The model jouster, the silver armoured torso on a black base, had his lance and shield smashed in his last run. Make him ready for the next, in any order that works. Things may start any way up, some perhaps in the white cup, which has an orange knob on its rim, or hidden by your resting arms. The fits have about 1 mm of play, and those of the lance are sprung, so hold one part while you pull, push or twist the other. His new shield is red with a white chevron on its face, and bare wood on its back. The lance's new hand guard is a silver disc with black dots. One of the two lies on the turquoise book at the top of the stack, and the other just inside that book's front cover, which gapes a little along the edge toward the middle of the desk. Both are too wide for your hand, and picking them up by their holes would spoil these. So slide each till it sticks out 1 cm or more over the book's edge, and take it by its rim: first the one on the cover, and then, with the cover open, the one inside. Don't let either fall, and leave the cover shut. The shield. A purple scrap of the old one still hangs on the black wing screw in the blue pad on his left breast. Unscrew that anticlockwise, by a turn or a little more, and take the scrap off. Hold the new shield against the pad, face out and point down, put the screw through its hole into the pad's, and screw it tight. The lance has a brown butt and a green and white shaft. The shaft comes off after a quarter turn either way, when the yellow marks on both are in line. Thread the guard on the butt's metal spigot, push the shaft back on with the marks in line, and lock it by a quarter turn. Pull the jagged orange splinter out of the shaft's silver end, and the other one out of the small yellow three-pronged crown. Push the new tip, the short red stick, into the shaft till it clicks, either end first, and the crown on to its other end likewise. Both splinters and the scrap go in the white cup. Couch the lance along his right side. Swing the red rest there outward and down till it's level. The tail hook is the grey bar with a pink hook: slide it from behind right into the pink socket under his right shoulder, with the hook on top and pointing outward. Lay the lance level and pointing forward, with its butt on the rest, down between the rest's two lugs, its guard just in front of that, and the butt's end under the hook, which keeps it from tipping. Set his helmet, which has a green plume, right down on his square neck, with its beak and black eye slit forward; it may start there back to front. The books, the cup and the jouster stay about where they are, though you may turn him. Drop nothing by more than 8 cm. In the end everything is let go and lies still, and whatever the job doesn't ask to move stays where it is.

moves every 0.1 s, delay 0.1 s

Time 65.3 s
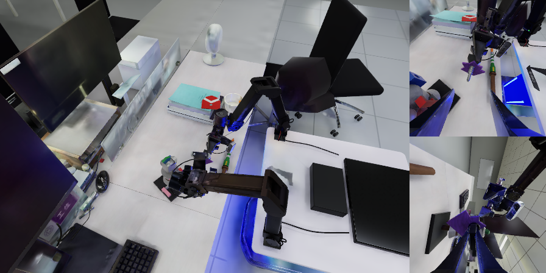C551 R502720399468502405514401493010 L495716381515555582599495485062

R506498496500497501491 L515497510507509500505
R504499497 L509499506504505499500
R503499498 L505499503503502498500
R503499498 L503500502502501497500
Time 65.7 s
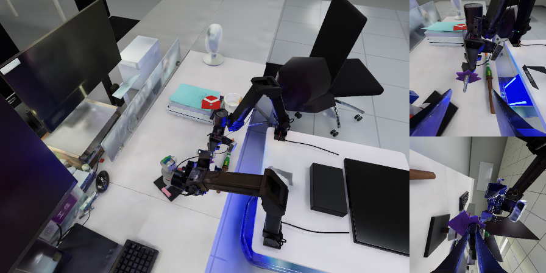C551 R504720398471502404514401493010 L499715384523549584597500474071

R503498498 L503500502502501497500
R503498498 L503499502502501498500
R503499498 L503498502502501498500
R503499498 L503499502502501498500
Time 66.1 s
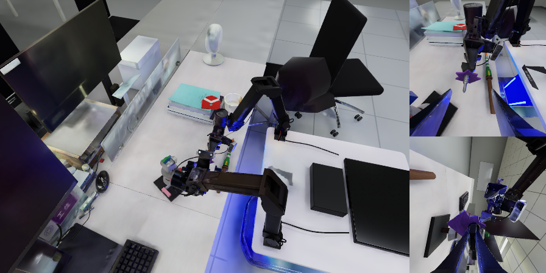C551 R504720398471502404514401493010 L499715384523549584597500474071

R503498498 L503499502502501498500
R503498498 L503498502502501498500
R503499498 L503498502502500498500
R503499498 L503499502502500497500
R503498498 L503498502502501498500
R503498498 L502497502
R503499498 L502498501
R503498498 L502498502
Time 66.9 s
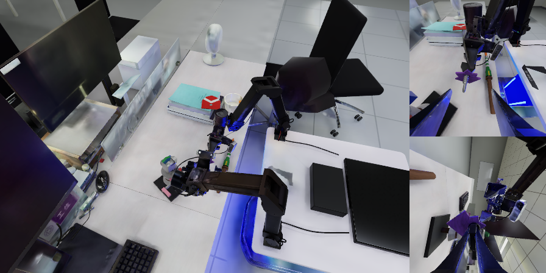C551 R504720398471502404514401493010 L500715384523549584597500474071

R503498498 L503498502502500498500
R503499498 L502498502502500497500
R503499498 L502498502502500498500
R503498498 L503498502502501498500
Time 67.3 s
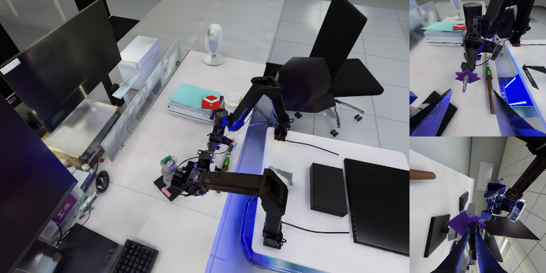C551 R504720398471502404514401493010 L499716384523549584597500474071

R503498498 L503498502
R503499498 L503498502502501498500
R503499498 L502498502502501497500
R503498498 L502497502502500498500
R503498498 L503498502
R503499498 L502498502
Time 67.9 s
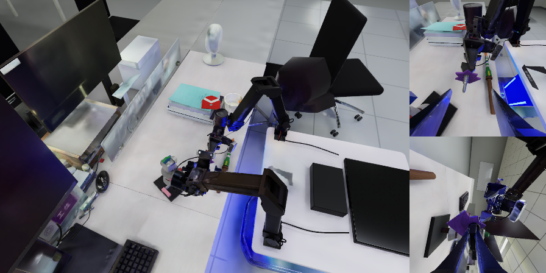C551 R504720398471502404514401493010 L499716384523549584597500474071

R503499498 L502498501
R503498498 L502497501
R503498498 L502501510502501498500
R503499498 L501505519502501497500
R503498498 L501505516501501498500
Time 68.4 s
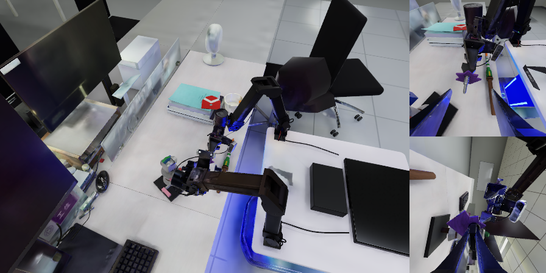C551 R504720398471502404514401493010 L499716386523548584596500474071

R503498498 L501506514
R503499498 L501506513
R503498498 L500507512
R503498498 L501507510500501498500
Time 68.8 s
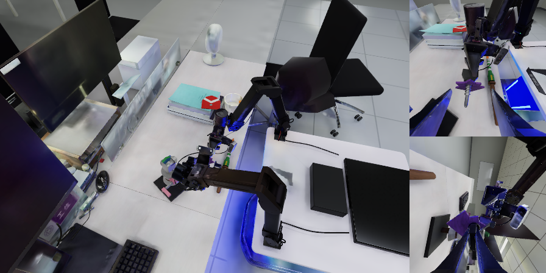C551 R504720398471502404514401493010 L499717391524548585596500473071

R503499498 L501507508
R503499498 L502506508
R503498498 L502506508
R503498498 L502505506
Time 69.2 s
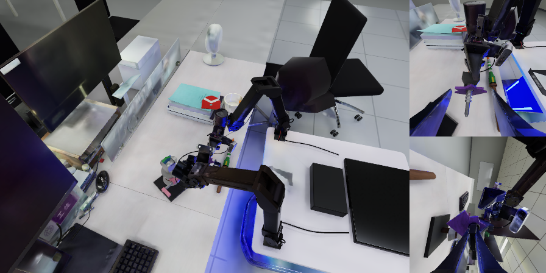C551 R504720398471502404514401493010 L499719394524547585596500472071

R503499498 L502506505
R503499498 L502506505
R503498498 L502505504
R503498498 L502503502
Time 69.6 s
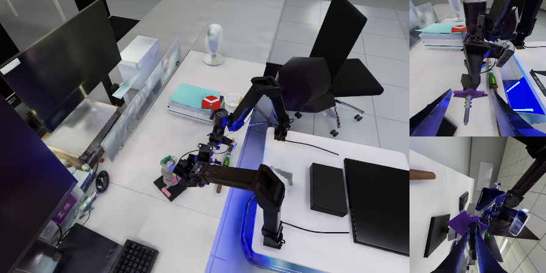C551 R504720398471502404514401493010 L500720396525547585596500472071

R503499498 L502503501500500498460
R503499498 L502503501500500498460
R503498498 L501502501500500499460
R503498498 L501501501500500499460
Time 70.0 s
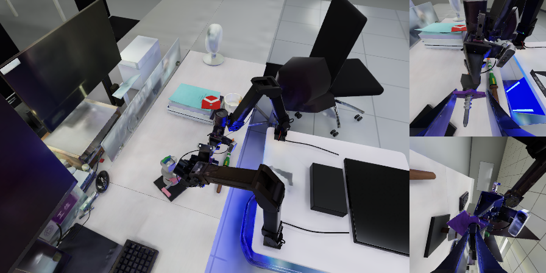C551 R504720398471502404514401493010 L500720396524547585596499473050

R503499498 L502501501500500499460
R503499498 L502502501500500499460
R503498498 L502501501
R503497498
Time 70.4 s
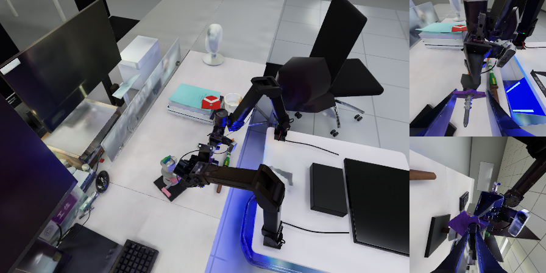C551 R504720398471503404513401493010 L500721396524547585596499473050

R503497498
R503498498
R503498498
R503498498
R503497498
R503497498
R502497498
R502497498
R502497498
R502497498
R502497498
R502498498
R502498498
R501498498
R501498498
R501498498
R501498498
R501498498
R501498498
R501498498
R501498498
R501498499
R503499505
R506499511
R507500516
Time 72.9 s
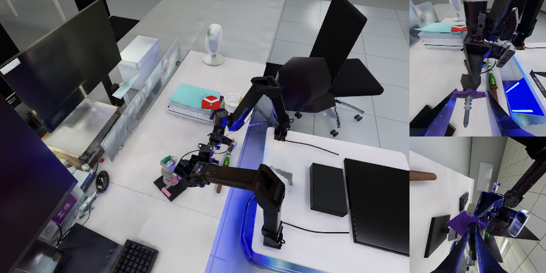C551 R505720398472502404514401494010 L501720397525546585596499472050

R506501520 L497502498
R506503520 L495504496
R506503520 L494504496497498501490
R505503515 L494504496497499501490
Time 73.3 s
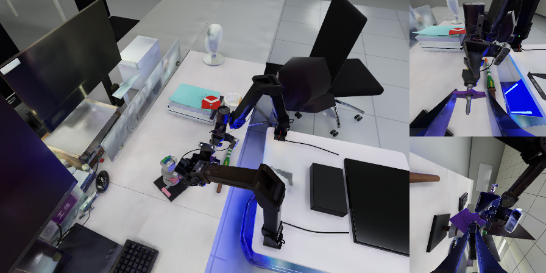C551 R507719403473501404516401494010 L502720397527545585596498471050

R504503513 L495504497
R503504512500500497491 L496503498
R503504512500500497491 L496503498
R503503512 L496502498
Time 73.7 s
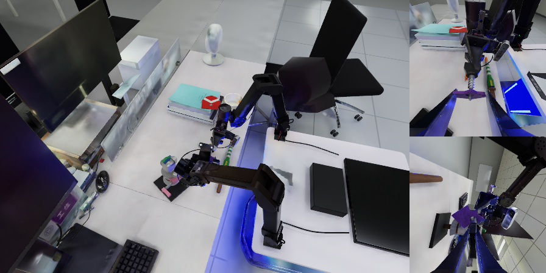C551 R509719407473501404517402494010 L502720397527546585596497471050

R502503510 L496502498
R502503509 L496502498
R502503510 L496503498
R501504508500501497491 L496502498
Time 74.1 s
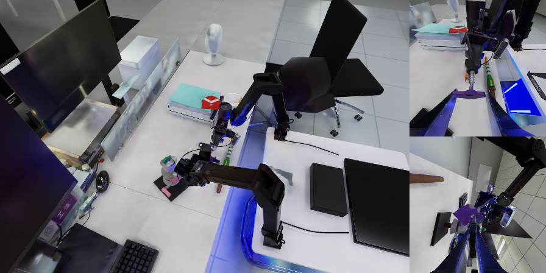C551 R510719409474501404517402494010 L501720397527546585596497471050

R500504506500501496491 L497501499
R498506506500502496491
R498506506500502496491
R498506506500502495491
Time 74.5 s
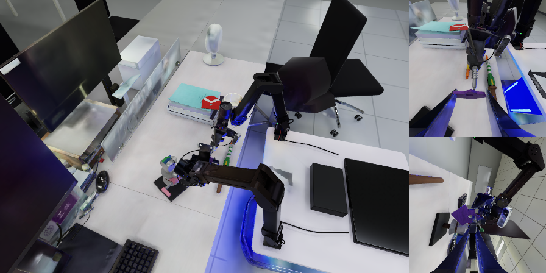C551 R510718409475500403519402495010 L501721397526547584596497472050

R498507506501502495491
R498508506501502495491
R497508506501502495491
R497507505500503495491
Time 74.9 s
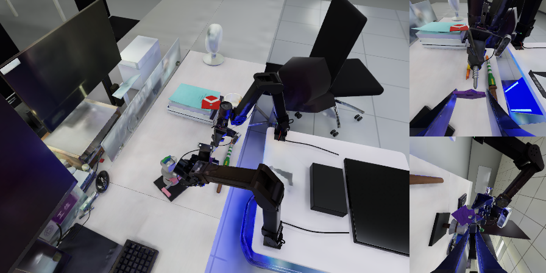C551 R510718409475500403519402495010 L501721397526547584596498472050

R497507505500503495491
R497507506500503496491
R497507506500503495491
R497507505500502495491
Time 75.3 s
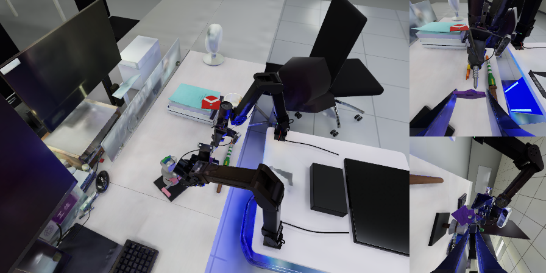C551 R511718409475500403519402495010 L501721397526547584596498472050

R497508505501502495491
R497508505501503495491
R497508505501503495491
R497507506500503496491
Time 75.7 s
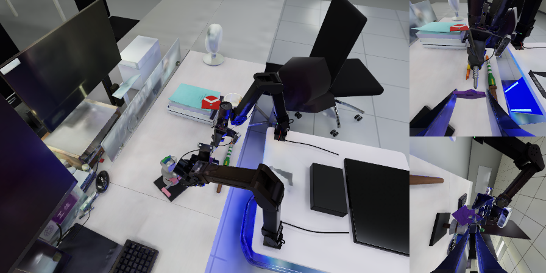C551 R511718409475501403518402495010 L501721397526547584596498472050

R497507506500503496491
R497507506500503495491
R496508506500503494491
R496508505500502495491
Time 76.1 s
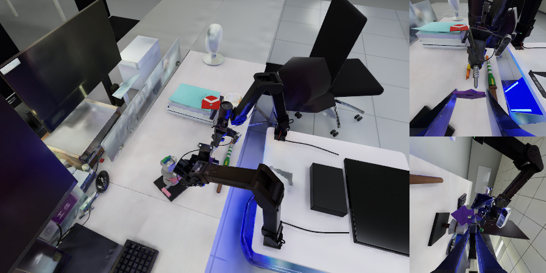C551 R511718409475500403519402495010 L501721397526547584596498472050

R497508505501502495491
R497508505501502495491
R497507505501502495491
R497506505500502496491
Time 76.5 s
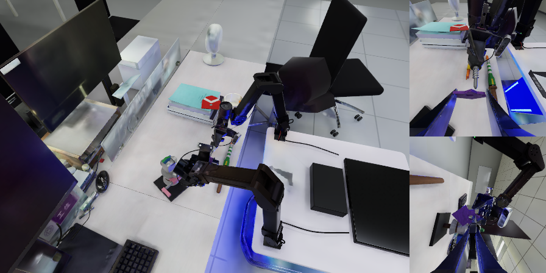C551 R510719409475501403518402495010 L501721397526547584596498472050

R498506505500502496491
R498506505500502496491
R497507505500503495491
R498508506500503495491
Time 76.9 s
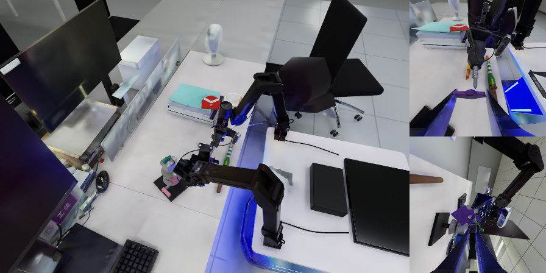C551 R510718409475500403519402495010 L501721397526547584596498472050

R501507517501503495491
R503507528501503495491
R507492537500508495491 L499504507497504507490
R511479539500514495491 L497508514494508515490
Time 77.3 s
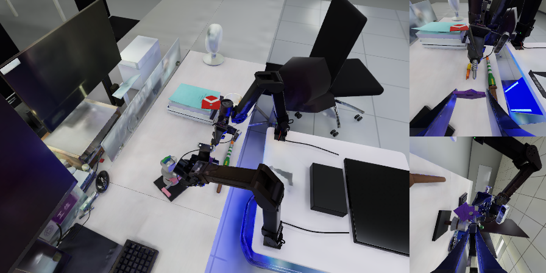C551 R512718415473501404518402494010 L500721397526548584596499472050

R511465539499519495491 L496513521489512523490
R509464540499523493491 L496516524486515527490
R507463540499524492491 L495518524485516529490
R507465541499524492491 L494519523485517528490
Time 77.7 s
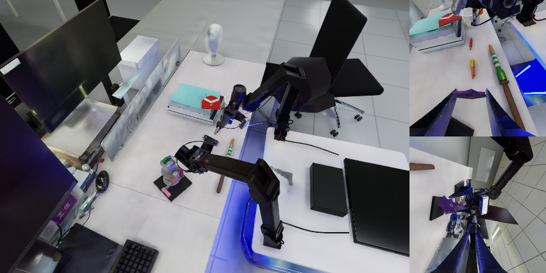C551 R517703426457499410520402491010 L499724404523562575589517458050

R507467541499524491491 L493518523485518528490
R507468540498524491491 L494517524484519528490
R505472536498522492491 L494517523484519528490
R503478534498520492491 L494516523484520528490
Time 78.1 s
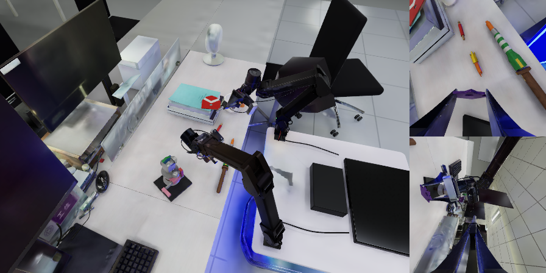C551 R522682440432499427516402486010 L497731416512583555563536432050

R501486528498516492491 L493516522484520527490
R501490524498513493491 L492515523484520527490
R500497518498510494491 L492515522483520527490
R499500515498508495491 L492514522483520527490
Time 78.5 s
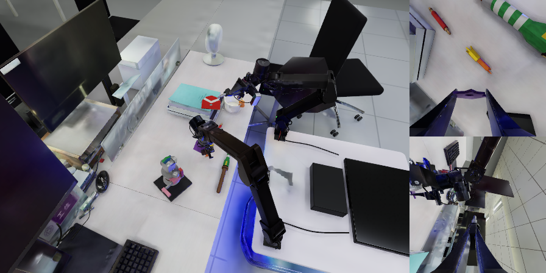C551 R524672448421500439511402485010 L495737426494593537530537412050

R497505511498506495491 L492513522482521526490
R496507509498504495491 L491512523482521526490
R496508508498503495491 L491513521482519525490
R496507507498503496491 L492512520483518524490
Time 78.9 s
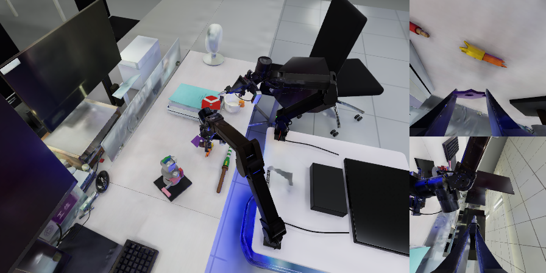C551 R525671450419501441510402485010 L494744435472594522494521402050

R497508506498503496491 L493514514487513519490
R497508506498503496491 L494516509491509514490
R496508506498503496491 L494516504496504508490
R496508506498503496491 L496517501498501504490
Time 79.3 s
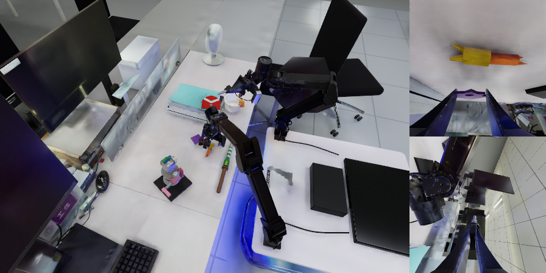C551 R525671450419501442510402485010 L492750441458590514475504403050

R496508507498503496491 L497513500
R496508507498503496491 L497509500
R496508506498503496491 L497503500
R496508506498503496491 L497501499
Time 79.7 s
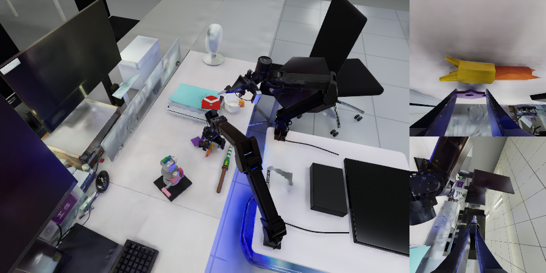C551 R525671450419501442510402485010 L492755441457589514474503403050

R496508507498503496491 L498500498
R496508507498503496491 L498499498
R496508506498503496491 L498499498
R496509506498502496491 L497498499
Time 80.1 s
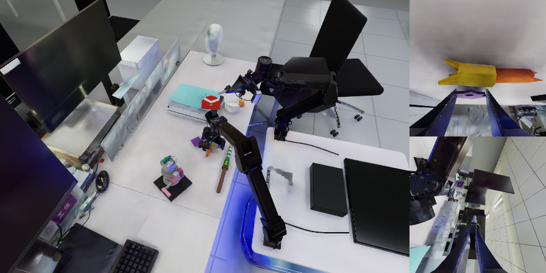C551 R525671450419500442510402485010 L492756441457589514474503403050

R496508507499503496491 L497498499
R497508506499502496491 L497498498
R497509505498502496491 L498498498
R497508505498502496491 L497498498
R497508506498503496491 L497498498
R497508506499503496491 L498498498
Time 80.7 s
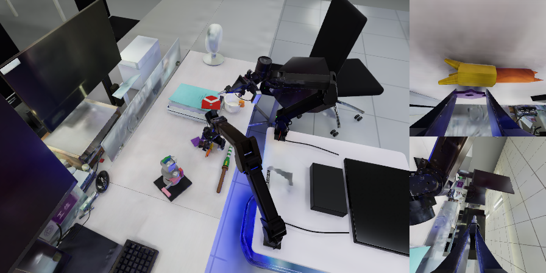C551 R525671450419500442510402485010 L492756441457589514474503403050

R496508506498503495491 L498498498
R496509506498503495491 L498499498
R496509507498503496491 L497498499
R496508507499503496491 L497498499
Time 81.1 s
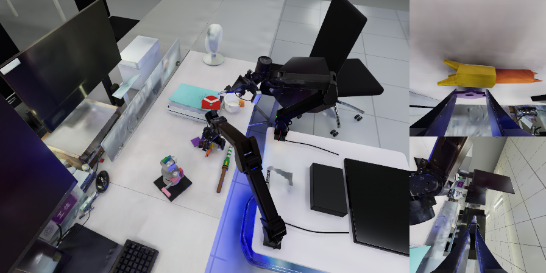C551 R525671450419501442510402485010 L492756441457589514474503403050

R496508506499503496491 L497497499
R496508506498503496491 L497497499
R496508507498503496491 L497498499
R496508507498503496491 L498498498
R496508506498502496491 L498498498
R496508506498502496491 L497498499
R497508506499502496491 L497497499
R497507505499502496491 L497497499
R497507505499503496491 L498498499
R497508506498503496491 L498498498
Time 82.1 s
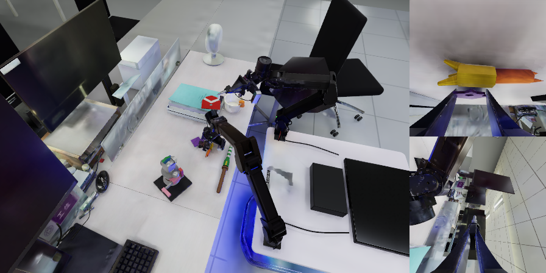C551 R524671450419501442510402485010 L492756441457589514474503403050

R497508507498503496491 L497498498
R496508506498503496491 L497498499
R497508506498502496491 L498497499
R496508506498503496491 L497497499500499502516
R497508506498502496491 L497497499500499502516
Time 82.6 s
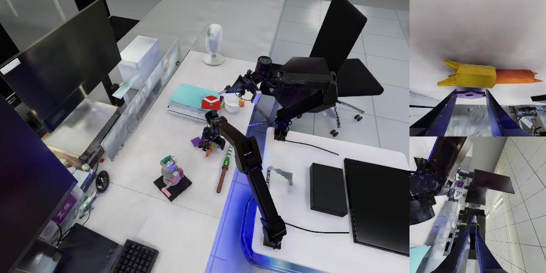C551 R525671450419501442510402485010 L492756441457589514474503403050

R496508506498503496491 L498497499500499502514
R497508506499502496491 L498497499
R496509506499503496491 L497498499
R497508505499502496491 L497498499
